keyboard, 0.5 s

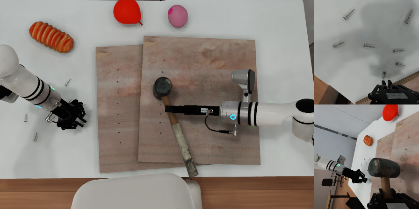R 64 777 163, -89 44 13, 46 87 19, 24. L -193 847 136, 36 91 -23, 53 0 85, 10. Camera 881, 3 98 22, 100 -3 0

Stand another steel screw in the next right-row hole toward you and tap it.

R> d3 r6 s3 q1 x24 L> d1 f9 x1
